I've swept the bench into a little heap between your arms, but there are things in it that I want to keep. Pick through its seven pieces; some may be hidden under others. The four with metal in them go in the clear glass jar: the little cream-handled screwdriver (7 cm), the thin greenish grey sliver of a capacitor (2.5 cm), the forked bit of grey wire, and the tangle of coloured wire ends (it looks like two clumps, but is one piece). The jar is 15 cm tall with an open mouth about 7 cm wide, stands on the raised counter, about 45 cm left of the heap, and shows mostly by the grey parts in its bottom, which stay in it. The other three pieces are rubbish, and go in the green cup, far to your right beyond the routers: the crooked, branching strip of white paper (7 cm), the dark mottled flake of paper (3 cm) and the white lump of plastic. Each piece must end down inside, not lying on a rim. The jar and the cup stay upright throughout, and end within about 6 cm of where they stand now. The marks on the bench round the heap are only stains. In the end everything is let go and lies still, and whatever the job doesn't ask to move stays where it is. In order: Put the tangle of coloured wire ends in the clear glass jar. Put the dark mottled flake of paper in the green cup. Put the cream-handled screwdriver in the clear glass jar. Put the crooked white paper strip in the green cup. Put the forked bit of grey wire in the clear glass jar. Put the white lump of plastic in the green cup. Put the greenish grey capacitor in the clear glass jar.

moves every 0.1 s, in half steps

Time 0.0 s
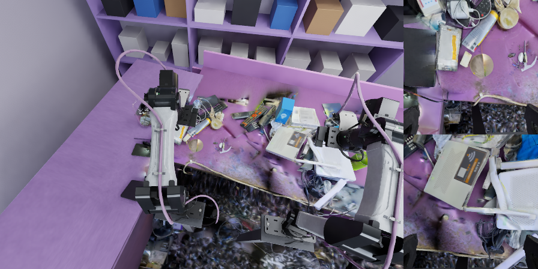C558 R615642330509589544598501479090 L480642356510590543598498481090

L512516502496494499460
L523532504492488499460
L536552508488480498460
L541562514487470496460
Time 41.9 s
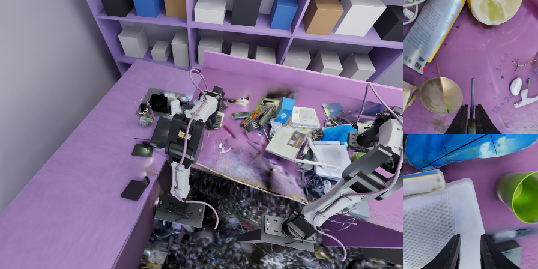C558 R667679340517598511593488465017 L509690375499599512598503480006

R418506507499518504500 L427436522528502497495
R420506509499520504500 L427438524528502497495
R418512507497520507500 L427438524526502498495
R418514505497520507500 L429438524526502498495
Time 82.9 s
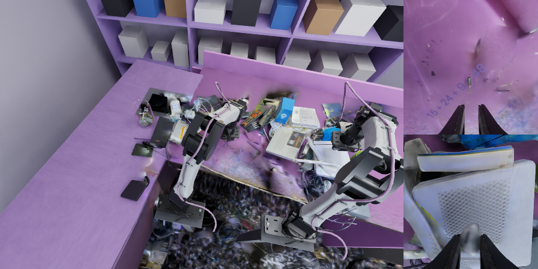C558 R650678341515599507595487470016 L532702365500600500599500488011

R590512506504490499490 L495508495
R588516504504490501490 L493508493
R588518504504490501490 L493506493
R586522504504490501490 L493504493
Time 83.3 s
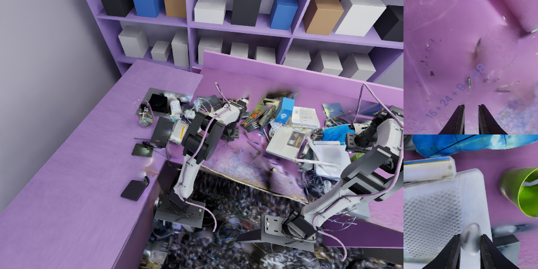C558 R666678339518598508594485471016 L532703365500600499599500489011

R585526502504492501490 L495502497
R584530503504492501490 L495500497
R578530504504492501490 L495500497
R560528506505492503490 L496500499
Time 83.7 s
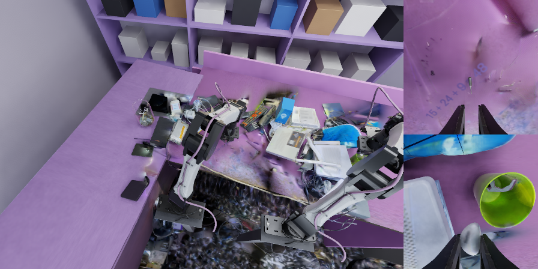C558 R679680337519598509594484471016 L531703365499600499599500489011

R548526508505492503490
R540524510505492503490
R538524508505492503490
R534526507505494503490
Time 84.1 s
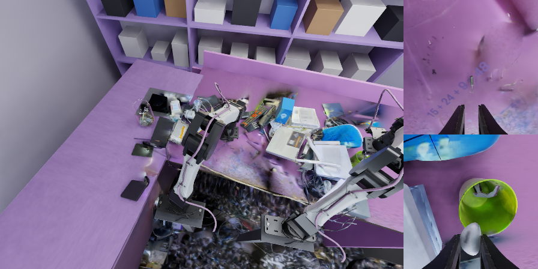C558 R685681336520597510595483472016 L531703365499600498599501489011

R530526507505496505490
R522524511505496505490
R520522511505496505490
R520524509503496506490
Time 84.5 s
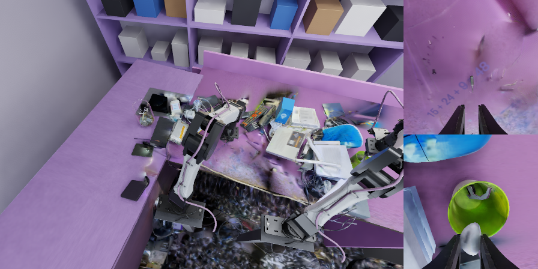C558 R688682336520597511595483472016 L531703365499600498599501489011

R522524509503496506490
R523526506503496506490
R517526505503496506490
R511524506503496506490
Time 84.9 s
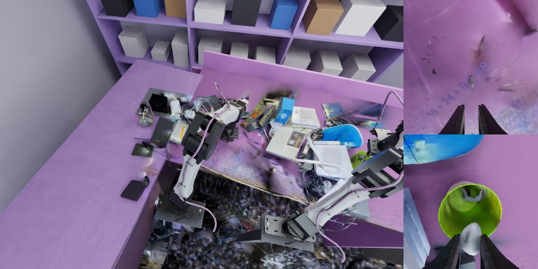C558 R690682336520597511595483472016 L531703365499600498599501489011

R508522509503496506490
R506522511503496506490
R506522509503496506490
R505520507503498506490
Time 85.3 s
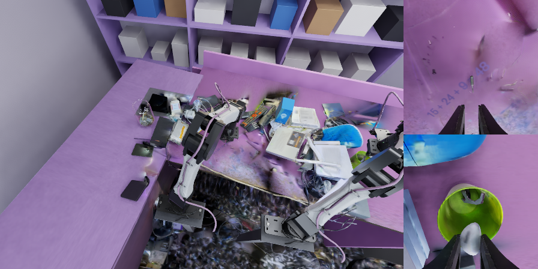C558 R690684336519598511595485473016 L531703365499600498599501489011

R503512504
R505502503
R503496504
R503496504
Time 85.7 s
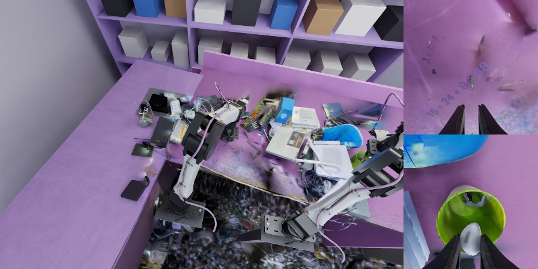C558 R691685337517598512595486473016 L531703365499600498599501489011

hold
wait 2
R502510500 L500514500
R504518501 L500528500
R506524501 L500544500
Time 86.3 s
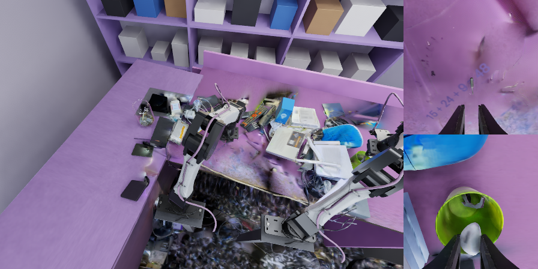C558 R691685337518597513595486473016 L531705365499600498599501489011

R506530501 L500554500
R504534499 L503546504
R503534495 L505536505
R501528496 L505520507
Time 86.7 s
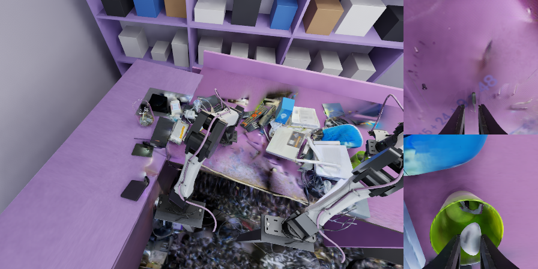C558 R692687338519597513595485473016 L530712364498600497599502489011

R499520494 L503510506
R497516494 L503506504
R497514494 L500506502
R495514495 L500506500
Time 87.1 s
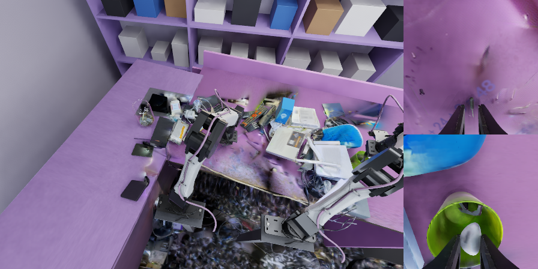C558 R693688338519597513595485473016 L531712365499600498599501489011

R495514495 L500506498
R499524494 L500512498
R504530497 L500516500
R506536499 L500512500
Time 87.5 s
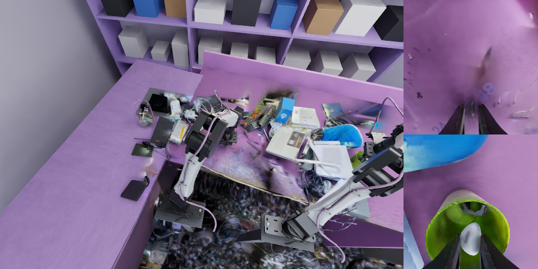C558 R693692337517598512595486473016 L531714365499600498599501489011

R509540503 L502508500
R509536503 L500506500500500500489
R509528505 L500506498500500500489
R509516503 L498506498
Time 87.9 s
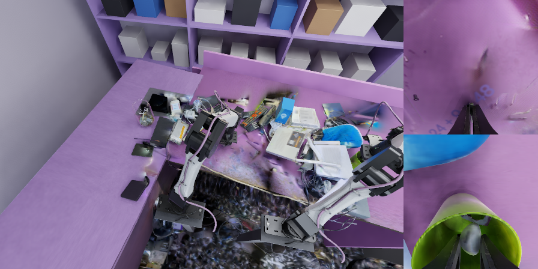C558 R693697337517598512595487473016 L531714365500600498599500489002

R507508503 L498504498
R502502502500498498514 L495486497
R500502502500500498510 L495466497
R500502500500500500508 L498442498
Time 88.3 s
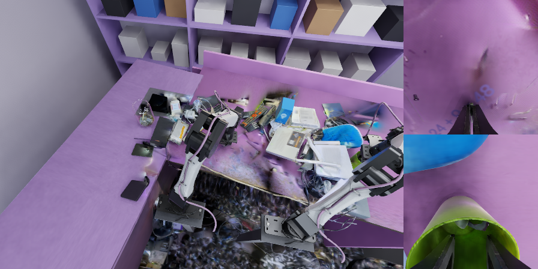C558 R694698337518598513595486473026 L531714365500600498599500489002

R500500500 L498420498
R503480504 L503410506
R503464506 L504410510508500497499
R499440504 L503426508508500497499
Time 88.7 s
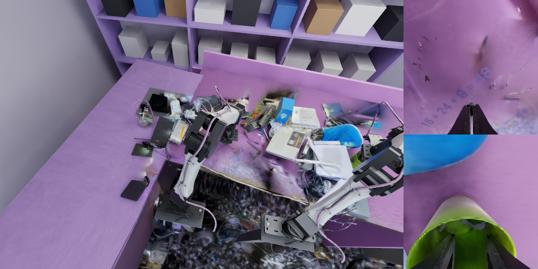C558 R695696338518598513595486473026 L531708364498600495599501489002

R492424501 L501442506506500497499
R474424490498500502522 L503452506506500497499
R463430482496500503522 L503456508508500497499
R460438480498500502512 L506456511508500497499
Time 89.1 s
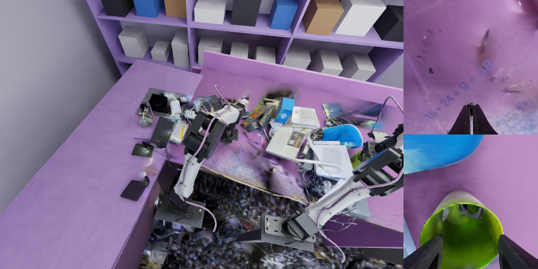C558 R693690337516598511596487474047 L530706363497600494599502489002

R462430480500500498529 L506456513510500496499
R467430481503500495529 L506460511510500496499
R469438483503500495516 L503472508506500497499
R473446484 L500490502
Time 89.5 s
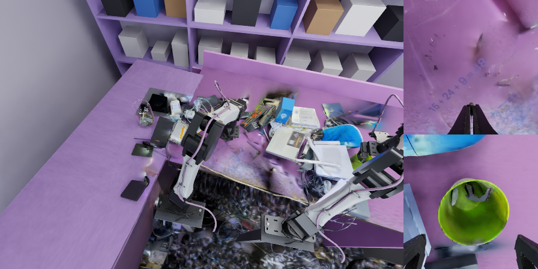C558 R690685334516598511596487474075 L531701365500600498599500489002

R476452488
R478454489501500496514 L500508498
R476454490501500496514 L500508498
R478452489503500495507 L500508500
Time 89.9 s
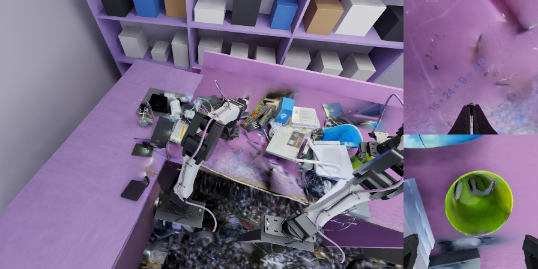C558 R687684333516598511596488474088 L531700365500600498599500489002

R480454489 L500508498
R485456492 L500508498
R488460498 L500506500
R488464498 L500506498
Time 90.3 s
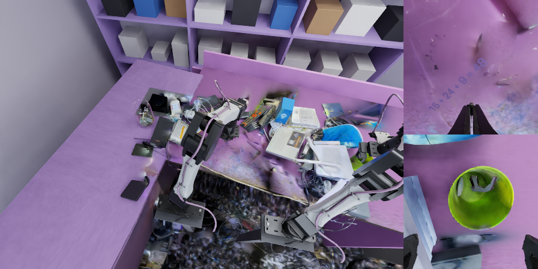C558 R686682332516598511596487474088 L531700365500600498599500489002

R488464498 L500506498
R489464498 L500506500
R491466497 L500506498
R494478499 L500506500
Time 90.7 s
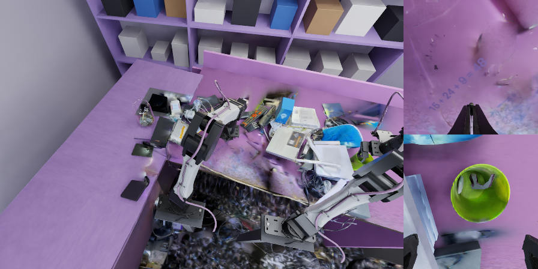C558 R685678331518598512595486473088 L531700365500600498599500489002

R496492501 L500506500
L500506500
R500506502
R500504502
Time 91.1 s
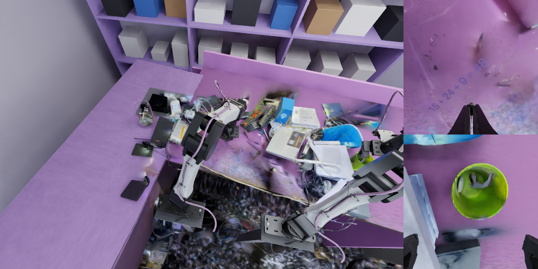C558 R685677331518598513595486473088 L531701365499600498599501489002

R500504502
R500504502
R500504502
R500504502
R500504502
R502504500
R502504500
R502504500 L483490505502500502499
R502504500 L463480510
R502504500 L440468518507500503499
R502504500 L424454520509500505499
R502504500 L420440519513504504499
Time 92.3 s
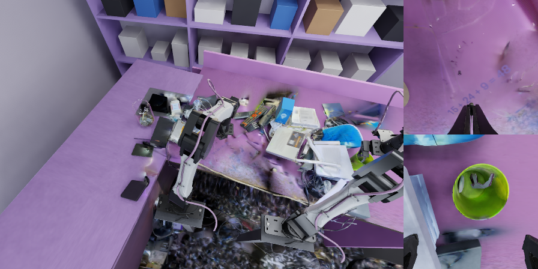C558 R685677331518598513595486473088 L523700368498600499600502492002

R502504500 L422432519515506504499
L422434517513506504499
L419438515511506506499
L419442515509506507499
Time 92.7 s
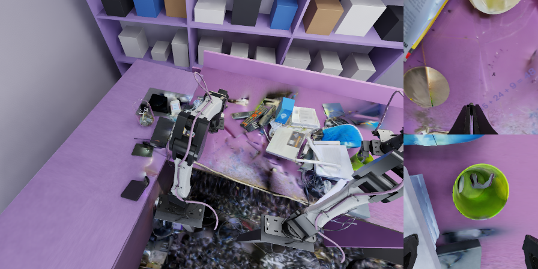C558 R685677331518598513595486473088 L511693372497600504600503492002

L419440515511506506499
L422436517511506506499
L422430521513506506499
L425428522515506506499
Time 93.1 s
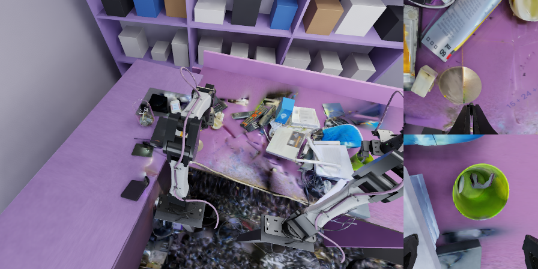C558 R685677331518598512595486473088 L498688375494600506600506493002

L425426524517508505499
L425424524517508505499
L425424524517508505499
L425424524515506506499
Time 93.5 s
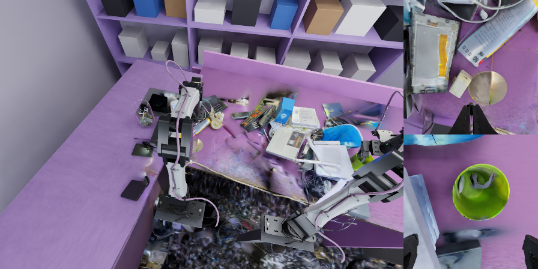C558 R685678331518598512595486473088 L486681380492599511599508493002

L427426522515506506499
L427426522515506506499
L426430520515508506499
L426430520515508508499
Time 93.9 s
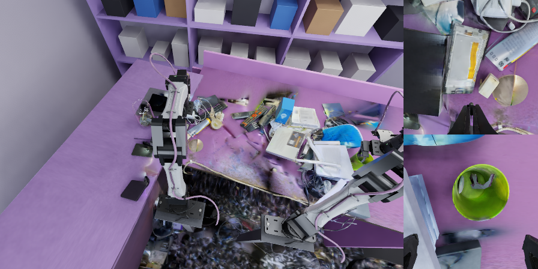C558 R685678331518598513595486473088 L474674383491598516599510493002

L427434522515508508499
L425440522513506508499
L423446525513506506499
L421458525511506506499
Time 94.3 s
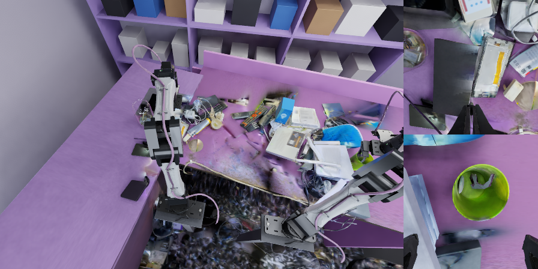C558 R685678331518598513595486473088 L461665387488597523599514494002

L423470525509506505499
L425478526509508505499
L424478529511508504499
L424480533513508504499
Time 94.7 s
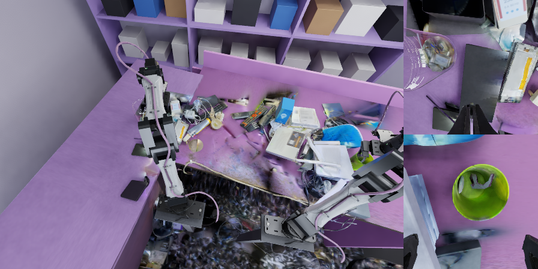C558 R685678331518598512595486473088 L447664390485596525598517495002

L425480537515508506499
L426484540515508506499
L432486541517508505499
L449484537515508504499
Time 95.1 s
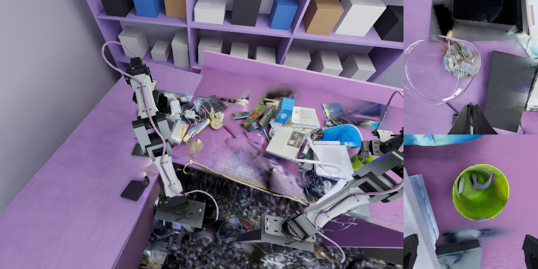C558 R685678331518598512595486473088 L434664393483595528598519495002

L459484533515508504499
L465482532515506504499
L468482529514506502499
L470484527514504502499
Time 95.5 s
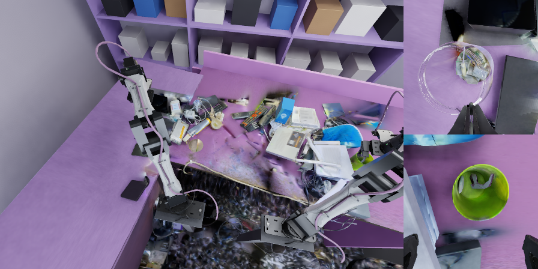C558 R685678331518598512595486473088 L429664395482594530598520494002

L474484527512504502499
L484482525512504502499
L486482525512504502499
L485482523512504502499
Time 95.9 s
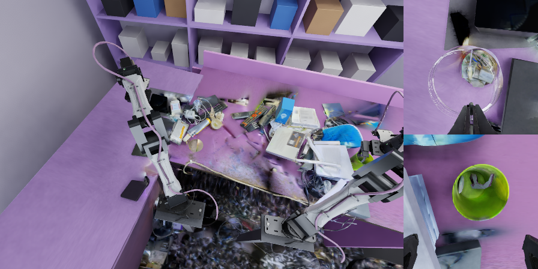C558 R685678331518598512595486473088 L426665396482593531598521494002

L481482521512504502499
L478482524512504502499
L483484523512504502499
L489482522511502502499
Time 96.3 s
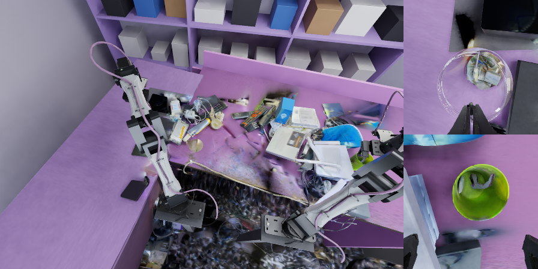C558 R685678331518598512595486473088 L423665397482593532598521494002

L497484519510502500499
L497484517510502500499
L499484516510502500499
L498484514510502500499
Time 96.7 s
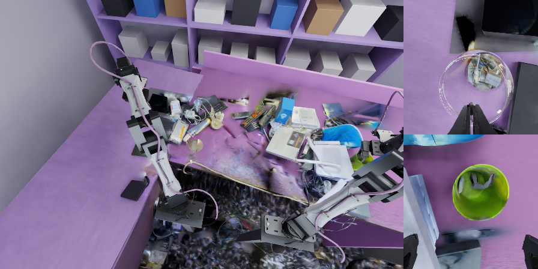C558 R685678331518598512595486473088 L423664398482592533598521494002

L498484512508502501499
L498486511506502501499
L497488507
L498494502
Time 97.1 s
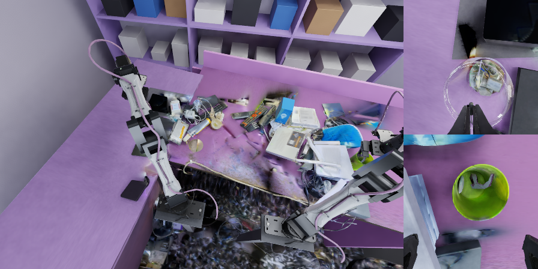C558 R685678331518598512595486473088 L423662399482591537597522494002

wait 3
L496516503
L491528508
L489534510
L491542508
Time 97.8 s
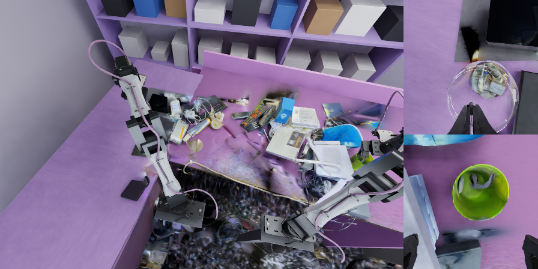C558 R685678331518598512595486473088 L422664401481591538597523494002

L495536505
L500528502
L500518502
L502516500
